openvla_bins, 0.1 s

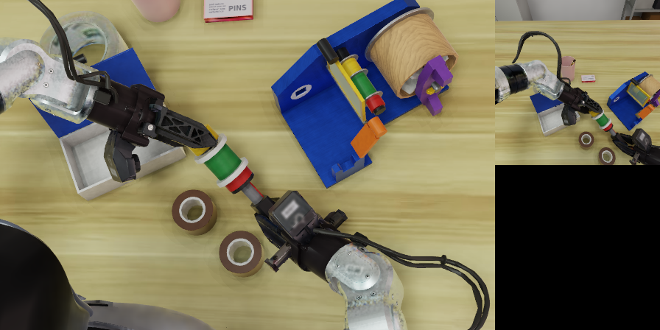R 25 55 848, -57 -39 72, -70 69 -18, 20. L -55 -28 823, 84 33 44, 45 6 -89, 46. Camera 877, -14 -30 -94

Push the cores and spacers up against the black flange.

128 128 128 128 128 128 0 128 128 128 128 128 128 155
